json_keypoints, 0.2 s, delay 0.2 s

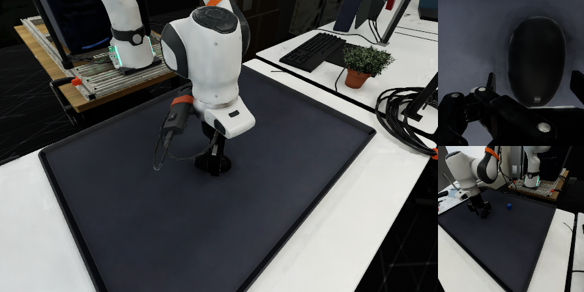R 643 -108 21, 0 0 -100, -64 77 0, 83. Camera 912 -364 469, -50 48 -72, 67 74 3
{"arm": {"points": [642.7, -107.7, 140.8, 675.5, -146.9, 20.8, 609.6, -68.3, 20.9]}}

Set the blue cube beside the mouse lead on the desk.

{"arm": {"points": [636.7, -103.4, 198.0, 668.9, -142.4, 77.9, 603.9, -64.2, 78.1]}}
